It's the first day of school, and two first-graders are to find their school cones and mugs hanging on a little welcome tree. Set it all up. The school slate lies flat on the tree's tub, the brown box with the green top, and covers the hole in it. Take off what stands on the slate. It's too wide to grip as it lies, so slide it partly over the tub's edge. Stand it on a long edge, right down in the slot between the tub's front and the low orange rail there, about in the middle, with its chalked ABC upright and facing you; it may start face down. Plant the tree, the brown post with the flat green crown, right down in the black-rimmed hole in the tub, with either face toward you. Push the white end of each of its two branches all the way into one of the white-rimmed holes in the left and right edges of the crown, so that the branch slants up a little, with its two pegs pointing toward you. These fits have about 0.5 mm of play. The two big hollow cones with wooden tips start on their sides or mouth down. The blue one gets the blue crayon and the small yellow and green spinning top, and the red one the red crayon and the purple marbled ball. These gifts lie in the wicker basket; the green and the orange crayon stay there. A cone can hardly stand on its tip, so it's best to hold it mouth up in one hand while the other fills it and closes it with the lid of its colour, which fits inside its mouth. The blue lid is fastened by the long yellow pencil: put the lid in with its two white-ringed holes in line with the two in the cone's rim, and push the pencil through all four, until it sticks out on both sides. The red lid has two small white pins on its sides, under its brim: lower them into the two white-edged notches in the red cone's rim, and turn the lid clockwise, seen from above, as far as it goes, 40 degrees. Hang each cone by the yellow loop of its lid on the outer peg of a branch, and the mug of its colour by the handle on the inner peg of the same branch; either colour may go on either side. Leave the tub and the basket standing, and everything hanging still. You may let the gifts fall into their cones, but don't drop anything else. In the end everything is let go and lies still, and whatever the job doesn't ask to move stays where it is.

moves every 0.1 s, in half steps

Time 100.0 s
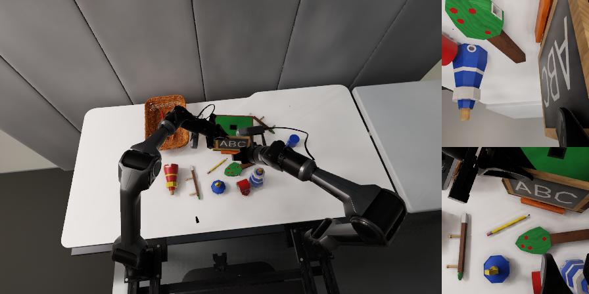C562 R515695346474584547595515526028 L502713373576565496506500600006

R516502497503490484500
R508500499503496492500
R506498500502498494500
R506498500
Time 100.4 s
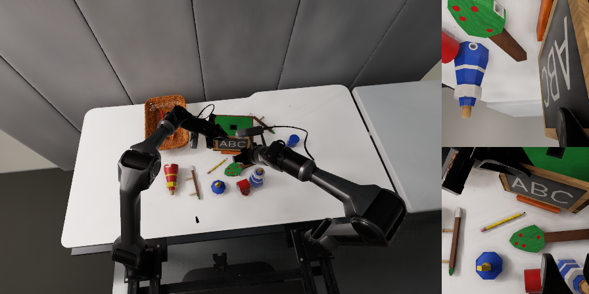C562 R516696346476585548595511530028 L502712373576565495506501600006

R508500501
R506500500
hold
hold
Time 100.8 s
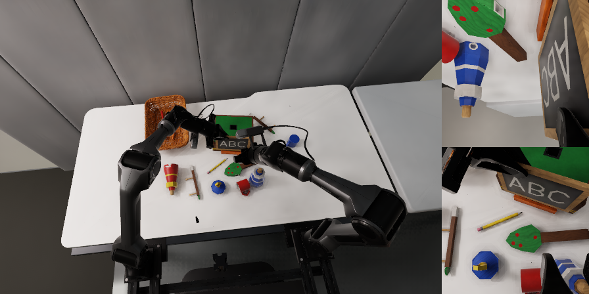C562 R517695346477585548595509530028 L502712373576564495506501600006

hold
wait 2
L502506502
L502510504
L502514506
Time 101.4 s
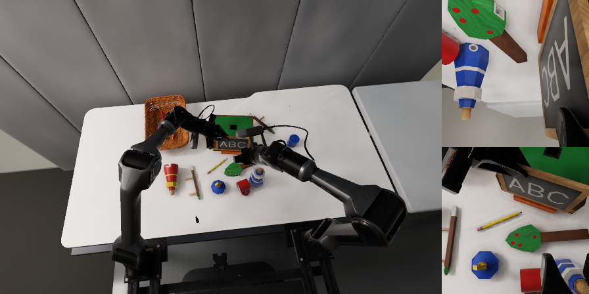C562 R517695346477585548595509530028 L502714373576565495506502600006

L501514508
L501510508
L501506508
L500504506
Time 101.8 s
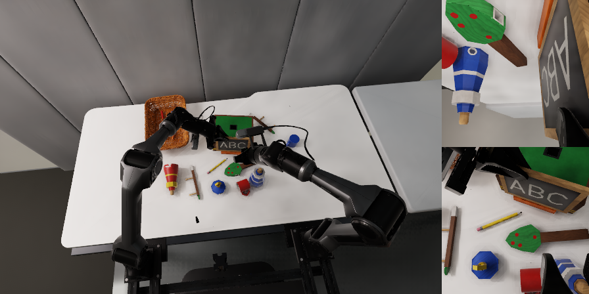C562 R517695346477585548595509530028 L502716374576564494505503600006

L500502506
L500500504
L500500504
L500500504
L500500504
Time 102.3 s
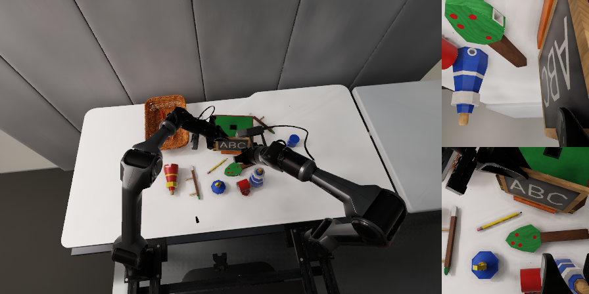C562 R517695346477585548595509530028 L502716374576564494506502600006

L500500504
L500500504
hold
hold
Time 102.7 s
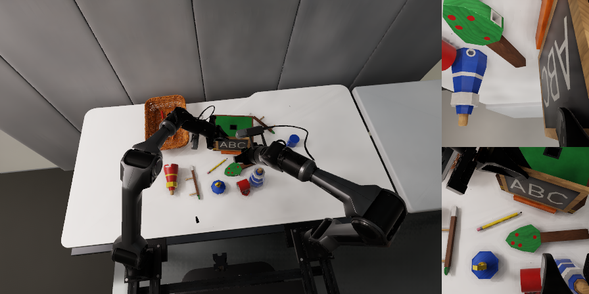C562 R517695346477585548595509530028 L502716374576564495506502600006

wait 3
L500502500
L500504502
L500506502
L502510502
L502514502
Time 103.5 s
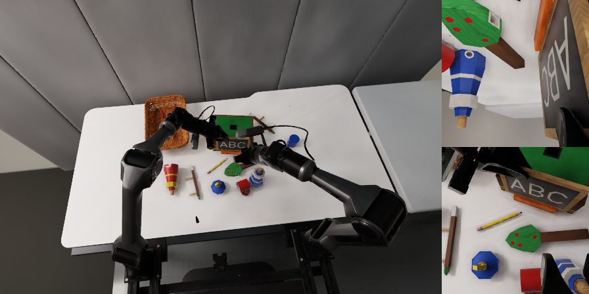C562 R517695346477585548595509530028 L502717375576564495505501600006

L500518500
L500514500
L500516500
L500520500
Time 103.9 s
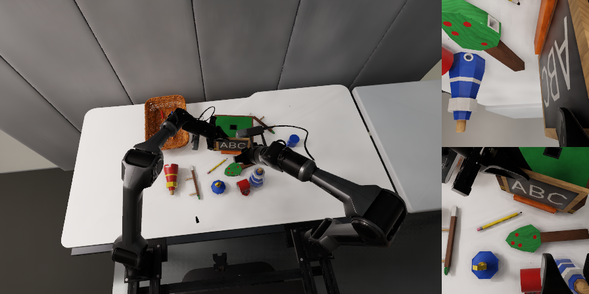C562 R517695346477585548595509530028 L503718375576564495506501600006

L498518500
L498518500
L498516498
L498514500
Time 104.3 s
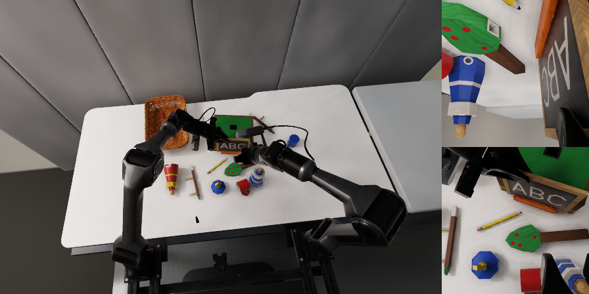C562 R517695346477585548595509530028 L503720375577564495506501600006

L498512498
L498510500
L498508500
L498508500
L498506500
L498506500
L498506498
L498506498
L498506498
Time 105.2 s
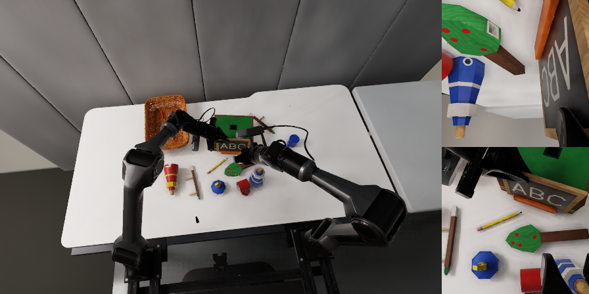C562 R517695346477585548595509530028 L503720375577564495506501600006

L500500500
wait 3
R526504496498504496500 L500500502500500500522
R555510492497506490500 L500500502500500500522
R599520489493514483500 L498498502500500500514
R631528490490522477500 L496492500
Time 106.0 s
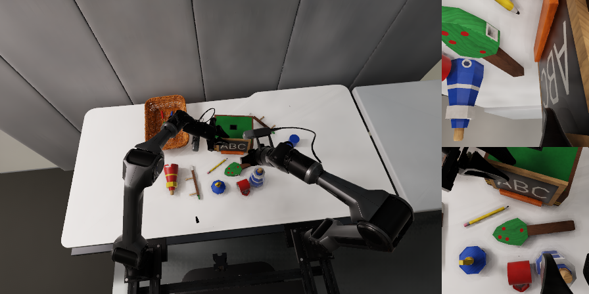C562 R526697345483586547597506525028 L503721375577564495505501600026

R645530489488526475500 L484482501
R646528485488526477500 L474474500504502500500
R618522483491522481500 L468464496516512499500
R592518483493516485500 L467458491526522498500
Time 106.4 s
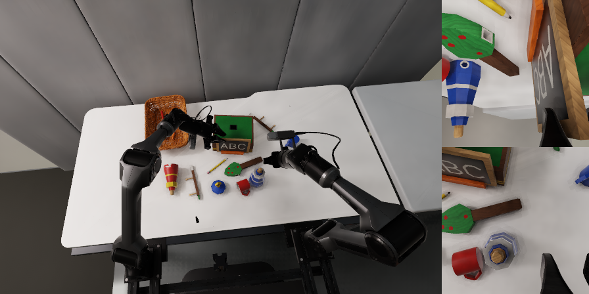C562 R546700343498590544599497511028 L499719377576564497505498600026

R553512490495508492500 L477468484544538497540
R529508494496504494500 L490476479560550496540
R512504497 L500484476574558500535
R508504497 L504486478580562500517
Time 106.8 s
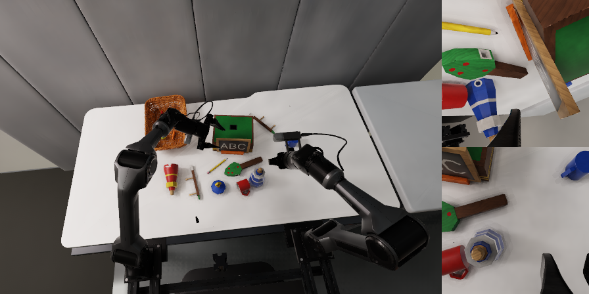C562 R551701342502590543600494507028 L496716375576565498532465588073

R506504496 L507486481586560500506
R506504496 L514486477588560503500
R506504496 L520490471588560507500
R504504498 L522492470587560511500
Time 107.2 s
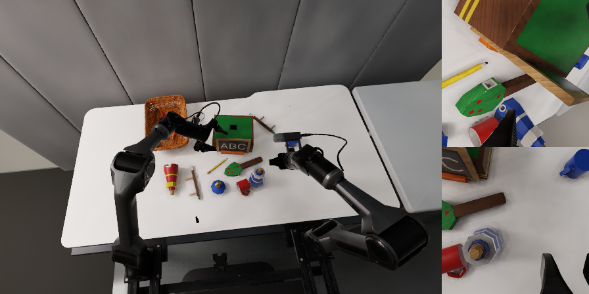C562 R552701342503590543599493507028 L496715372575566504555436553077

L525502464587560515500
L525508462587558519500
L527520458584558524500
L529528456582560528500
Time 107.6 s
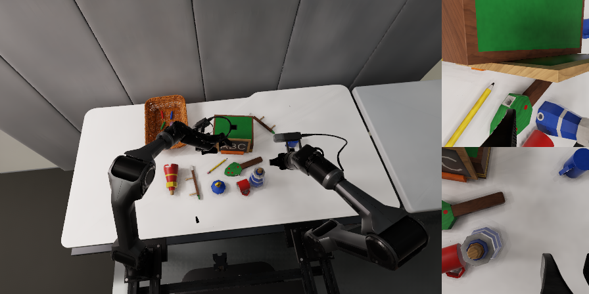C562 R552701342503590543599493507028 L500719365569572512573432491077

L530536454580562532500
L529542456576564534500
L527546458572568535500
L527548460570570535500
